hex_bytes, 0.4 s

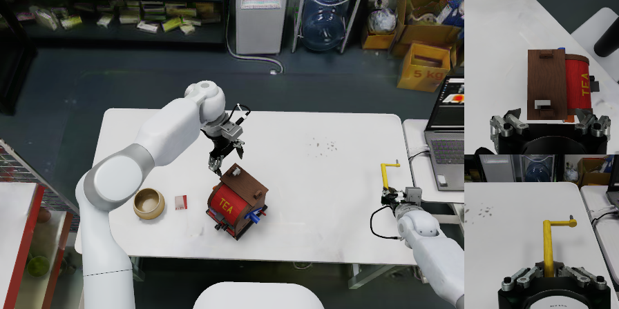R 515 1276 526, 6 71 70, 100 -3 -6, 15. L -23 1110 530, 19 96 -18, -68 -1 -73, 88. Camera 1338, -2 89 46, 100 2 0

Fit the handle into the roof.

9966E45D98727F478FFFF800800800800800800043
